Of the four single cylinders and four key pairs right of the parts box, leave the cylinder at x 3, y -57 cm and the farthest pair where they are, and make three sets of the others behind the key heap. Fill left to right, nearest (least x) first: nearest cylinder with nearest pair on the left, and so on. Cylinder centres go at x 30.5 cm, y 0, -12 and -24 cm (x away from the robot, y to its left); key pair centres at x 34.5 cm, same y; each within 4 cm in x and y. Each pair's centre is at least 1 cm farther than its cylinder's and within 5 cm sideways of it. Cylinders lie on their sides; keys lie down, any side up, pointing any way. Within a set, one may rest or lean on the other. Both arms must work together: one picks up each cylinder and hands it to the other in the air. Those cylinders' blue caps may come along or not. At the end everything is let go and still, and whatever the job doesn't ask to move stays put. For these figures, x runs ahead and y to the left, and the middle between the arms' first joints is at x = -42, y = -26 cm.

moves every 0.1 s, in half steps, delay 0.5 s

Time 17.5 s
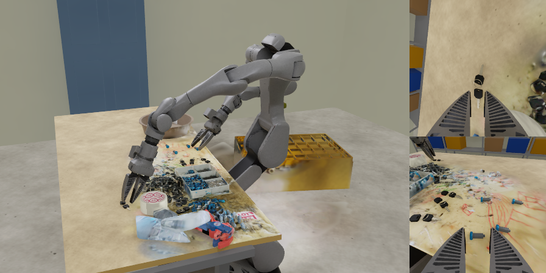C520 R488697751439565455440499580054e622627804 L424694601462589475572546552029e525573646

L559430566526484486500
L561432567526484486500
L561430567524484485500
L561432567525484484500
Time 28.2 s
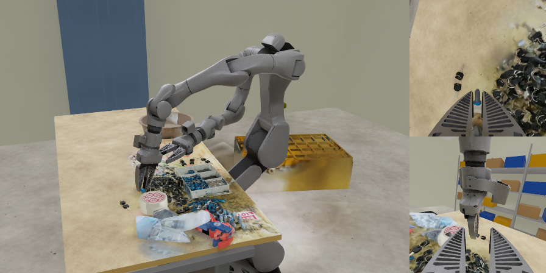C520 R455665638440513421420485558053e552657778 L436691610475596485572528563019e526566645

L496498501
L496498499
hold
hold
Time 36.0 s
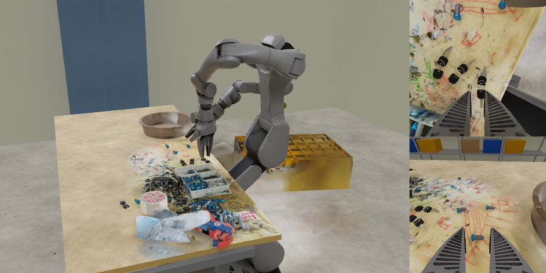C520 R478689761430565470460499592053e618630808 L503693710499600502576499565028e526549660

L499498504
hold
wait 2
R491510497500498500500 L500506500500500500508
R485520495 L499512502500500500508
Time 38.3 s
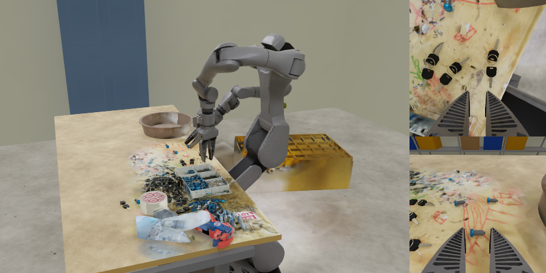C520 R477698761431566470459500591053e616632808 L505699711500600502576499565035e524553661

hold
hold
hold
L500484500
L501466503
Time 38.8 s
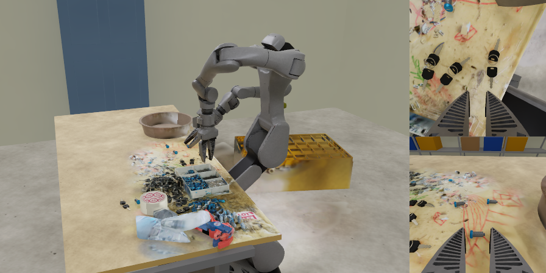C520 R477697761431565470459499591053e616632808 L505699711500600502576499565035e524553661

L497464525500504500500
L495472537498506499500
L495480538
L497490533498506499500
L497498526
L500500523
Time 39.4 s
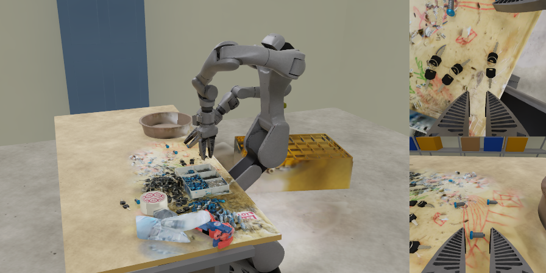C520 R477697761431565470459499591053e616632808 L504696712499600502576499565035e525552661

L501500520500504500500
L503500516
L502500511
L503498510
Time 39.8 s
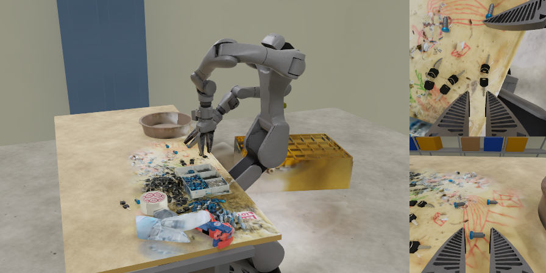C520 R477697761431565470459499591053e616632808 L502693719499600502578500563035e524550668

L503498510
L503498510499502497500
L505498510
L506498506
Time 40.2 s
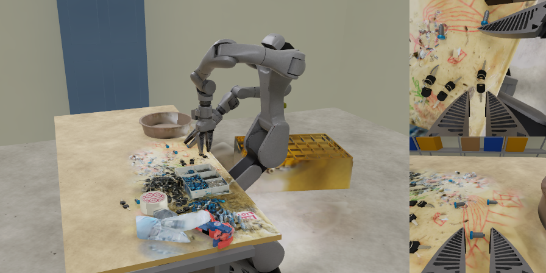C520 R477697761431565470459499591053e616632808 L501693723499600502579500561035e524551671

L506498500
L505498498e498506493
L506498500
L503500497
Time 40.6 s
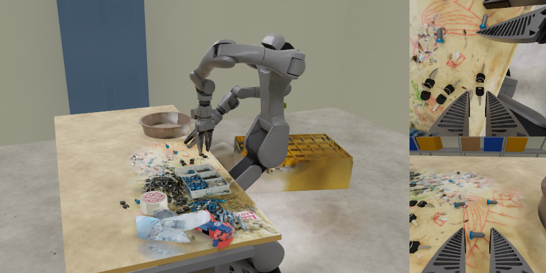C520 R477697761431565470459499591053e616632808 L501693725499600502579500561035e524552673

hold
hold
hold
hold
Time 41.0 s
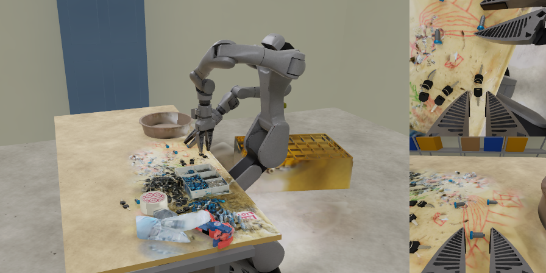C520 R477697761431565470459499591053e616632808 L501693726500600502580499560035e524552674

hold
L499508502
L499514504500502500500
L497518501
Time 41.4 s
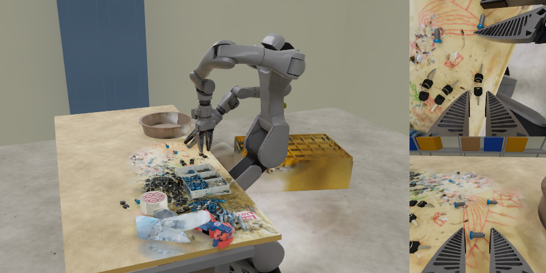C520 R477697761431565470459499591053e616632808 L502693726500600501580499560035e524552674

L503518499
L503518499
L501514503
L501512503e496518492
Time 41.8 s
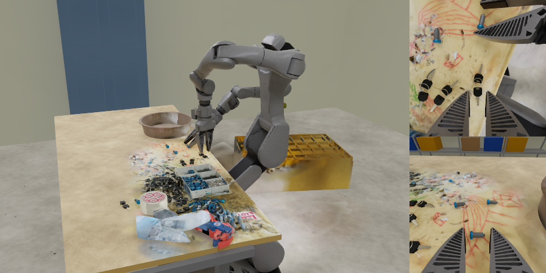C520 R477697761431565470459499591053e616632808 L501694726500600501580499560035e523553674

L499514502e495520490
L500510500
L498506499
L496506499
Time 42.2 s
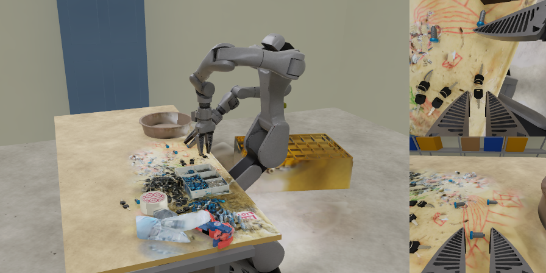C520 R477697761431565470459499591053e616632808 L502697726500600501580499560035e523556674

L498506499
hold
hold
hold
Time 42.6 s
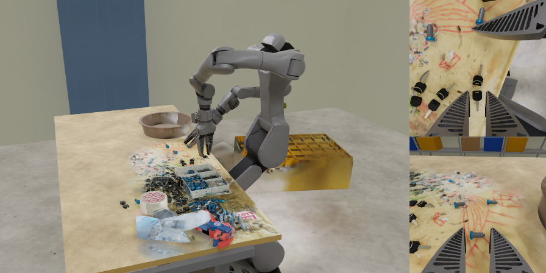C520 R477697761431565470459499591053e616632808 L502699726500600502580499560035e522558673

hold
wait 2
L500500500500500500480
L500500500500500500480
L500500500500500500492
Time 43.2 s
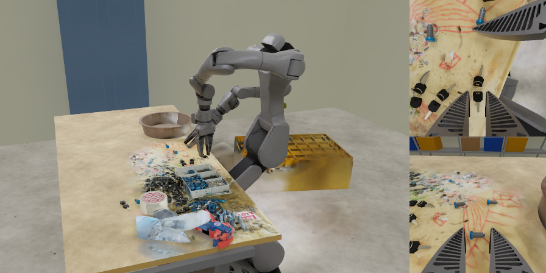C520 R477697761431565470459499591053e616632808 L501699726500600501580499560035e522559673

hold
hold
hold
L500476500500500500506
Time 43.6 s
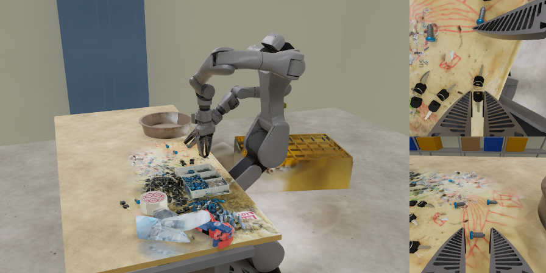C520 R477697761431565470459499591053e616632808 L501700726500600501580499560022e522559673

L500454500
L500418500
L498394495
L494386494
L494386494
L494430494
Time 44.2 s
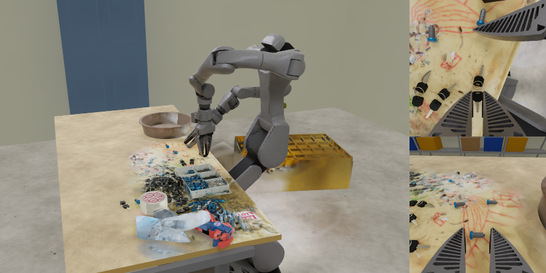C520 R477697761431565470459499591053e616632808 L501697726500600502580499560020e523556673

L494476494
L501496496
L503498497
L503498499
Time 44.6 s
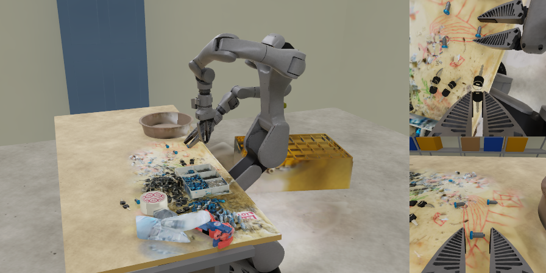C520 R477697761431565470459499591053e616632808 L502677727501600502580498560020e526544671

L503498499
hold
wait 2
L494502500502500501500e499500496
L472508496502496505500e498504495
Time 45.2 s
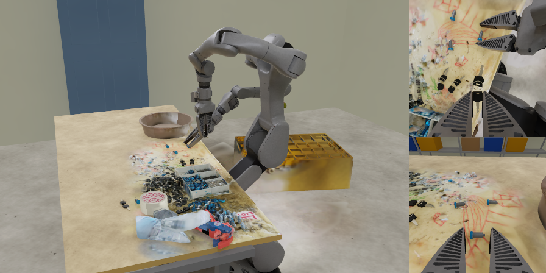C520 R477697761431565470459499591053e616632808 L501671726500600501580499560020e529539671

L440518491504492508500e494512494
L407528486506486513500e490520492
L383534477508484518500e490524488
L362536463510484521500e488528485
L348538445509486522500e486534484
L337538426506488525500e487538483
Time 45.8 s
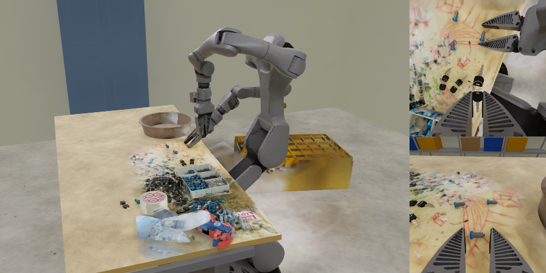C520 R477697761431565470459499591053e616632808 L496673725497600502579501561020e528540670

L338536407504490525500e485542482
L344534390499494525500e488546481
L357530373496498524500e488546481
L376530361492504521500e490546479
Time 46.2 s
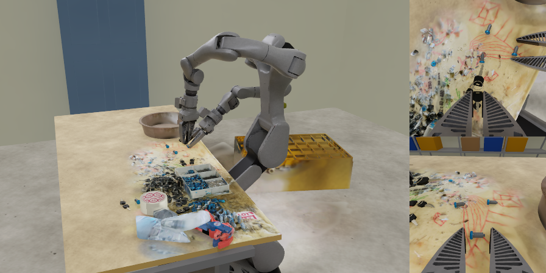C520 R477697761431565470459499591053e616632808 L473679718484599505573508568020e526545668

L392526352487508519500e490548479
L416524350484512514500e492548480
L439526352482514508500e494546481
L459524355480516503500e496544482
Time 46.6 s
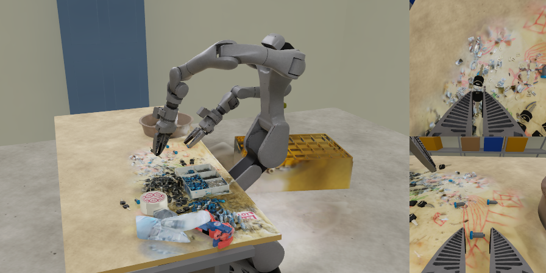C520 R477697761431565470459499591053e616632808 L440686696466594503567522571020e524553665

L479524365479516499500e498542482
L492522376478514496500e499536485
L503518393481514495500e500532487
L511516412483512494500e502524490
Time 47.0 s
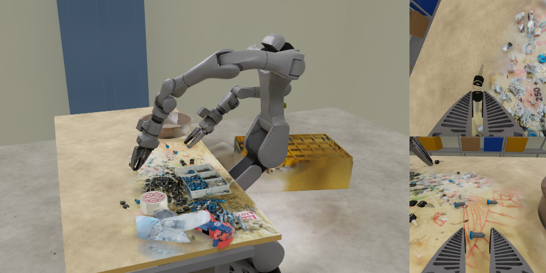C520 R477697761431565470459499591053e616632808 L420691664456589496569537562020e522562661

L506510436487510495500e501520492
L504508465493506495500e499514496
L505506487e501508498
L500504500
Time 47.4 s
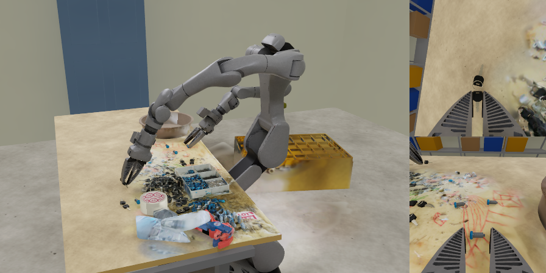C520 R477697761431565470459499591053e616632808 L416695636455588486576546547020e522569658

hold
hold
L501504503
L501504503
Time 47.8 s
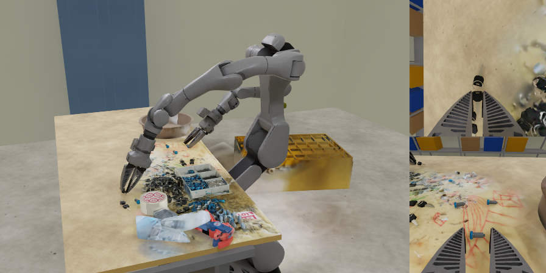C520 R477697761431565470459499591053e616632808 L417696624458588481579547539020e522572656

hold
hold
hold
hold
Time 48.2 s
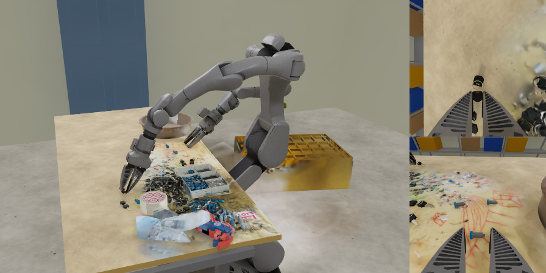C520 R477697761431565470459499591053e616632808 L417696624458588481579547539020e522573656

L500500500500500500514
L500500500500500500511
L500500500500500500506
hold
hold
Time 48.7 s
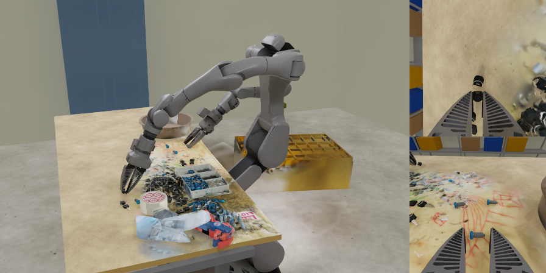C520 R477697761431565470459499591053e616632808 L417697624458589481580546539020e522573656

hold
L503476503
L505454504503498499500
L522432521511490493500
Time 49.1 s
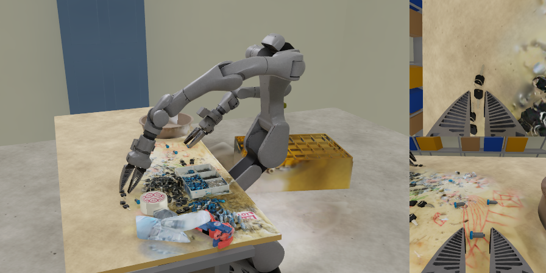C520 R477697761431565470459499591053e616632808 L417697624458589481580546539029e522572656

L544422542517482487500
L555420554521480484500
L558424557523478485500
L560430558523478483500
L562432559524478481500
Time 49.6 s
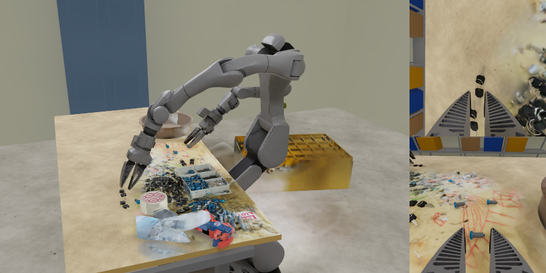C520 R477697761431565470459499591053e616632808 L419692626459590483580544541029e523567655

L561432560523478483500
L563432561523478483500
L564432559524478481500
L564434559524478481500
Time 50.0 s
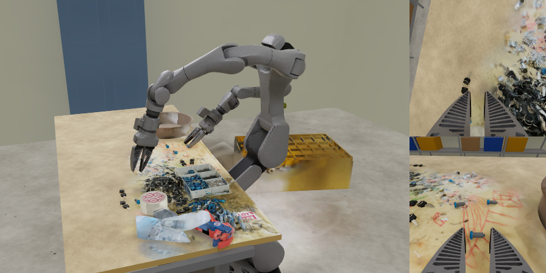C520 R477697761431565470459499591053e616632808 L430678639472596494577526558029e526553653

L535458532512486490500
L509484503
L502496501
hold
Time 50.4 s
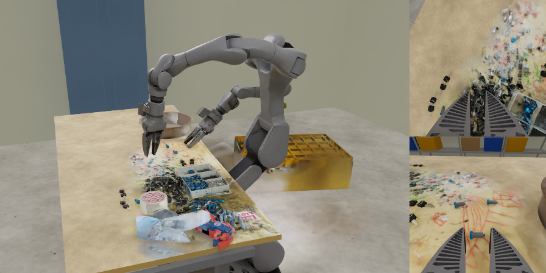C520 R477697761431565470459499591053e616632808 L444665653485599509569504572029e529545653

hold
hold
hold
hold
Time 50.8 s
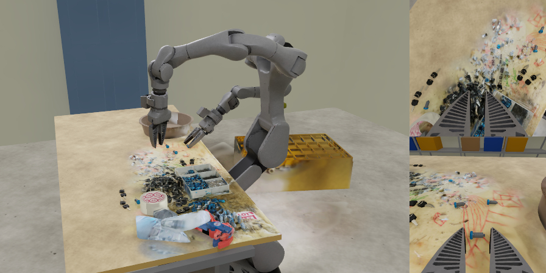C520 R477697761431565470459499591053e616632808 L450659659491598515563494577029e531541653

R500500500500498500471
R500500500500498500471
R499498502500500500487
R500498500500500500494
R500500500500500500494
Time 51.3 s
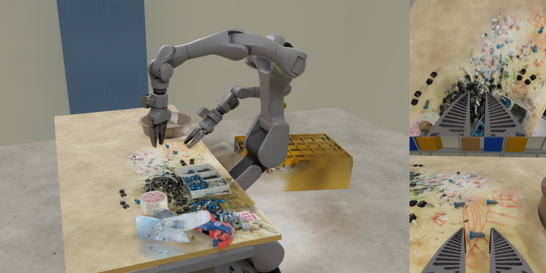C520 R477697761431565470459499591053e616632808 L450658659491598515563494577029e531541653

R502500501500500500493
R500462500
R500424500500500500504
R503448497
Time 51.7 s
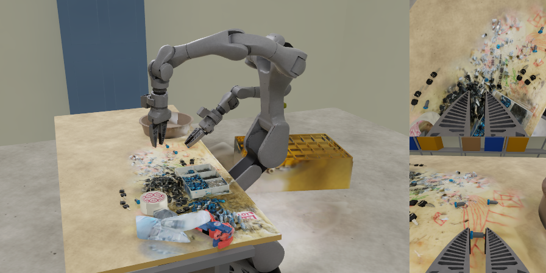C520 R477697760431565469458499591032e616632808 L450658659491598515563494577029e531541653

R503486497500500500490
hold
R503502499500500500504
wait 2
R493502491497500501500e493508495
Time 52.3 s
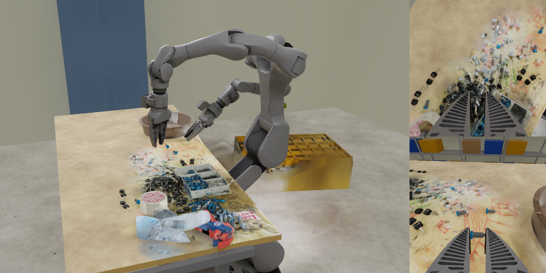C520 R476687761430565469458498591032e615633808 L450658659491598515563494577029e531541653

R468502461494498506500e477526487
R433496416486494514500e453548477
R404486372481490523500e429564468
R391472333479486529500e408572460
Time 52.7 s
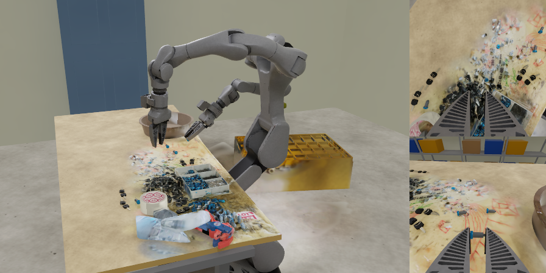C520 R476687760430565469458499591032e615633808 L450658659491598515563494577029e531541653

R390456300480480533500e391574454
R401438279482474538500e379566452
R421424273488470540500e373556452
R445418282493470542500e372542454
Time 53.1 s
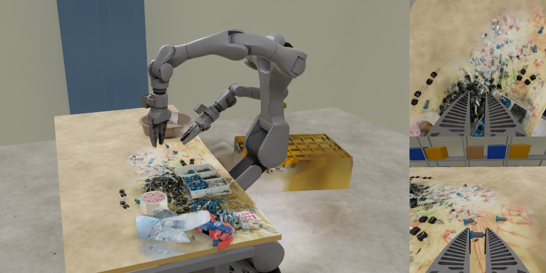C520 R469689747428559462455503589032e609639804 L450658659491598515563494577029e531541653

R467420305498470542500e381530459
R484430339499474538500e397518467
R492446382500480530500e420510475
R492464433501488520500e448504485
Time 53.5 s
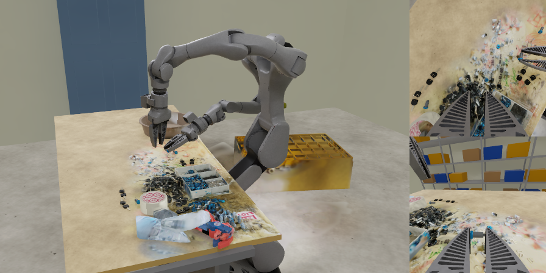C520 R452682704426536443440504580032e589652796 L450658659491598515563494577029e531541653

R492480476501496509500e477502494
R495492496
hold
hold
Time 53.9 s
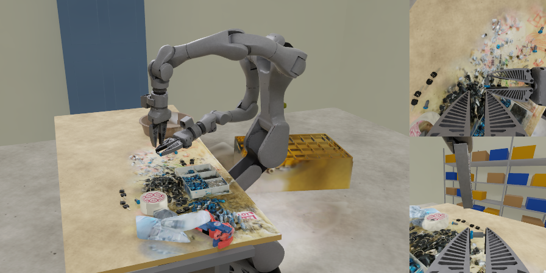C520 R449669666433517428426489566032e569657788 L450658659491598515563494577029e531541653

hold
L499514502
L498528506498500499500
L498536506
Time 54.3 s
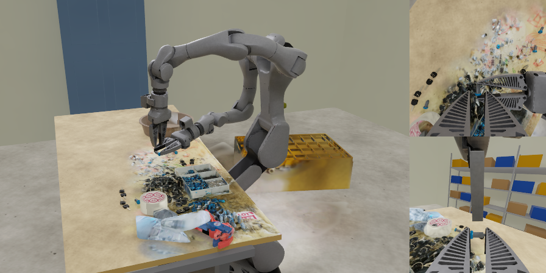C520 R449666660435513425424485564032e564658787 L450658659491598515563494577029e531541653

L498534506
L499528502
L497522501
L497518503
L495516502
L495512502
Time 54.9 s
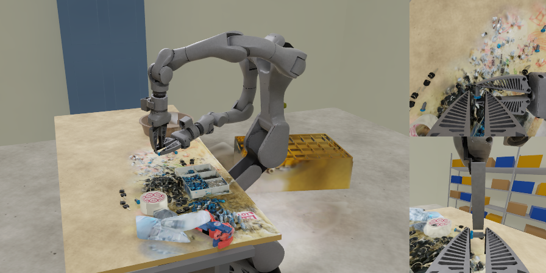C520 R449666661435513426424484564032e564658787 L450663660491599515563494577029e530543654

L495512502
L495514502
L495514502
L495510502
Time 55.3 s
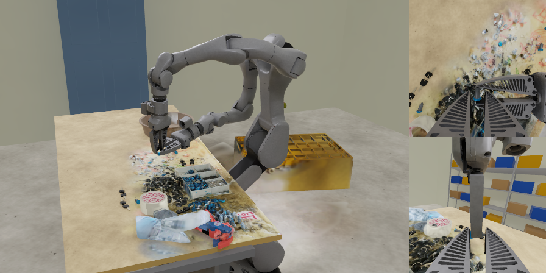C520 R449666661435513426424484564032e564658787 L450666660492599515563494578029e529545654

L495504502
L495502502
L495502502
L497502501
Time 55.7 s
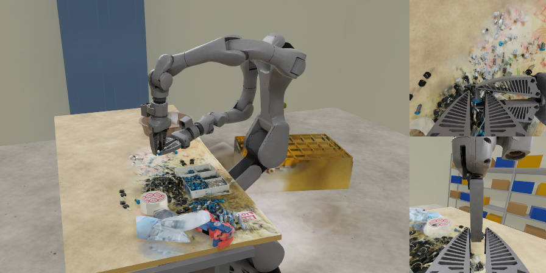C520 R449666661435513426424484564032e564658787 L450669661492599515563494578029e528547654

hold
hold
hold
L500502500500502500480
L500500500500502500480
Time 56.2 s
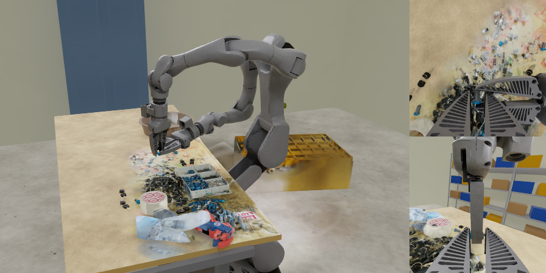C520 R449666661435513426424484564032e564658787 L449669661492599514563494578029e528547654

L500500500501500498492
L501500498501500498492
L502502501500500500492
hold
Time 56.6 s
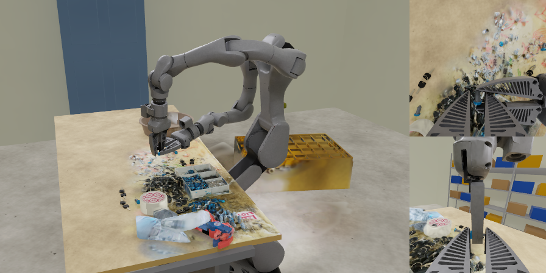C520 R449666661435513426424484564032e564658787 L449669661491599515563494577024e528547654

hold
hold
hold
R500498500500500500524
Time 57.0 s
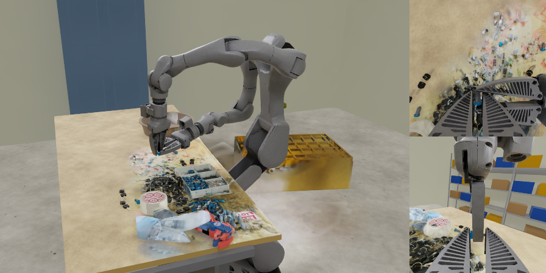C520 R449666660435513426424484564032e564658787 L449669661491599515563494577019e528547654

R500498500500500500524
R498500499500500500515
hold
hold
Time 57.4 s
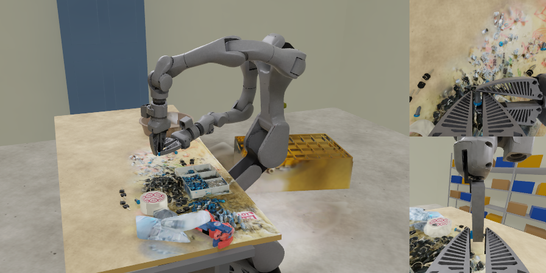C520 R449666660435513425424484563032e564658787 L449670661491599515563494577019e528547654

hold
hold
hold
hold
